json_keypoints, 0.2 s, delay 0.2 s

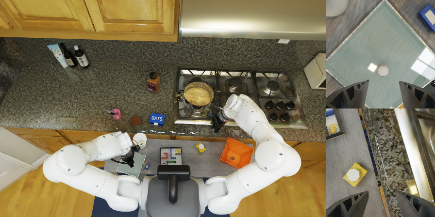R 401 -240 134, 8 25 -97, 96 -29 0, 31. L 226 257 -15, 0 0 -100, -88 -48 0, 36. Camera -99 27 1172, 51 2 -86, 2 -100 -1
{"right": {"points": [392.1, -269.3, 250.3, 377.0, -232.2, 134.4, 425.3, -247.1, 134.3]}, "left": {"points": [226.5, 256.7, 105.0, 201.6, 243.2, -14.9, 250.9, 269.9, -15.0]}}

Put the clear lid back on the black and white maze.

{"right": {"points": [392.1, -269.5, 250.3, 377.1, -232.3, 134.4, 425.3, -247.1, 134.4]}, "left": {"points": [227.1, 256.9, 83.1, 202.6, 243.5, -36.8, 251.2, 269.8, -36.9]}}
